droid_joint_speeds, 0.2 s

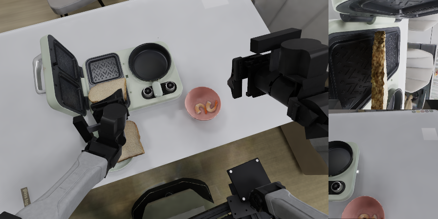R joints 1 73 78 -46 0 1, 339 -284 244, 76 2 -64, 2 -100 -1, 74. L joints -34 105 56 16 -32 -108, 448 61 112, 88 6 -47, 47 -1 88, 33. Camera 153 -13 744, 31 -8 -95, -27 -96 -1

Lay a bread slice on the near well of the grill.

[0.00, 0.00, 0.00, 0.00, 0.00, 0.00, 0.00, -0.10, -0.09, -0.31, 0.21, -0.09, -0.07, 0.57]
